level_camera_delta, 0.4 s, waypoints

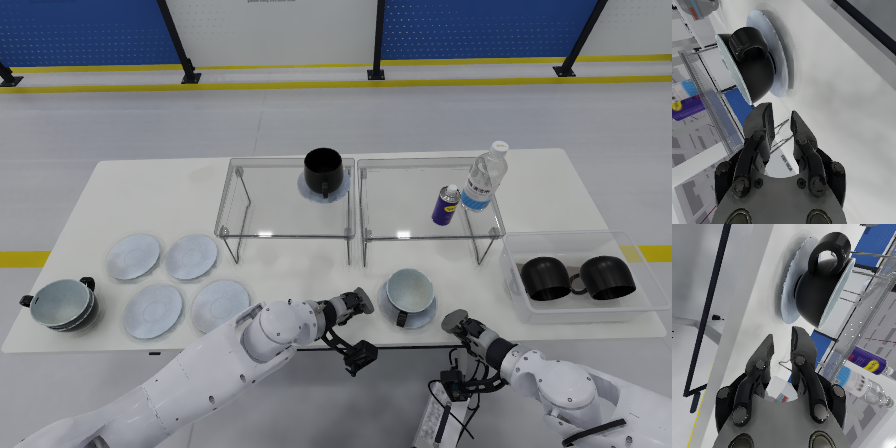R 233 738 251, -47 58 67, -43 -81 40, 22. L 47 730 293, 70 57 42, -55 81 -19, 21. Camera 780, -2 82 57, 100 2 0

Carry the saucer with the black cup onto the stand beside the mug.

R487519510500500500499 L520526500501502500501
